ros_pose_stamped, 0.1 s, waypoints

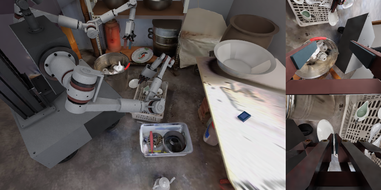R 470 -159 279, -27 41 -87, 64 -60 -48, 3. L 520 45 461, -50 -29 -82, -75 -33 57, 78. Camera -87 -827 1166, 42 48 -77, 75 -66 0
right_pose: {position: {x: 0.4704, y: -0.1588, z: 0.2789}, orientation: {x: -0.894, y: -0.371, z: 0.046, w: 0.249}}
right_gripper: {position: 0.0031}
left_pose: {position: {x: 0.5203, y: 0.0447, z: 0.4615}, orientation: {x: 0.804, y: -0.512, z: -0.138, w: 0.268}}
left_gripper: {position: 0.0782}

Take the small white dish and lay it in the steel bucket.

right_pose: {position: {x: 0.4753, y: -0.1233, z: 0.3192}, orientation: {x: -0.898, y: -0.338, z: 0.037, w: 0.278}}
right_gripper: {position: 0.0000}
left_pose: {position: {x: 0.5204, y: 0.0453, z: 0.4614}, orientation: {x: 0.808, y: -0.507, z: -0.136, w: 0.267}}
